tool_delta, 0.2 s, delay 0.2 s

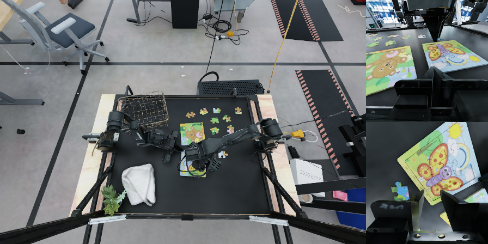R 105 870 169, -3 100 0, -79 -2 61, 34. L -12 896 223, 90 36 -25, -27 1 -96, 0. Camera 910, 0 91 42, 100 0 0

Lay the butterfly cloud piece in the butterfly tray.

R413426500499505582519 L497501500500499500500
